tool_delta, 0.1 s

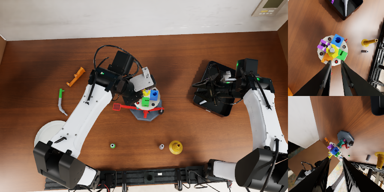R 210 684 299, -72 63 29, 32 67 -67, 32. L -17 691 280, 45 88 15, 38 -4 -92, 23. Camera 903, 0 93 37, 100 0 0

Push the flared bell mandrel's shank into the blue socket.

R557554475484544493499 L525493462508519526540
